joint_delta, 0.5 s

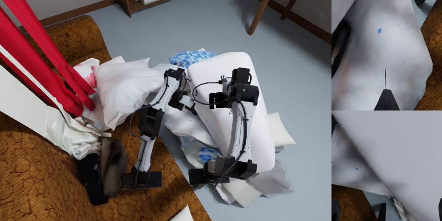R joints -14 77 98 -85 -7 -12, 271 -225 295, 44 1 -90, -1 -100 -2, 98. L joints -27 126 121 -88 17 97, 345 -54 134, -18 -24 -96, -83 56 2, 0. Camera -146 49 975, 50 -2 -87, -6 -100 -1

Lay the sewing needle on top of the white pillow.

L617362421514529381500
